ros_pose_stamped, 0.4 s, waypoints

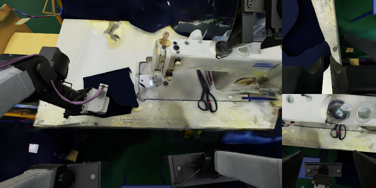R 272 -269 316, 46 1 -89, 1 -100 -1, 87. L 198 138 86, -15 -56 -82, -98 21 3, 10. Camera 60 3 564, 38 -7 -92, -8 -100 4
right_pose: {position: {x: 0.2717, y: -0.2690, z: 0.3161}, orientation: {x: -0.972, y: -0.002, z: -0.236, w: 0.005}}
right_gripper: {position: 0.0870}
left_pose: {position: {x: 0.1983, y: 0.1378, z: 0.0857}, orientation: {x: 0.602, y: -0.739, z: 0.179, w: 0.245}}
left_gripper: {position: 0.0102}

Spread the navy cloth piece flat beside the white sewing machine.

right_pose: {position: {x: 0.2718, y: -0.2689, z: 0.3162}, orientation: {x: -0.972, y: -0.002, z: -0.237, w: 0.005}}
left_pose: {position: {x: 0.2656, y: 0.1434, z: 0.1711}, orientation: {x: 0.623, y: -0.676, z: 0.262, w: 0.294}}
left_gripper: {position: 0.0000}
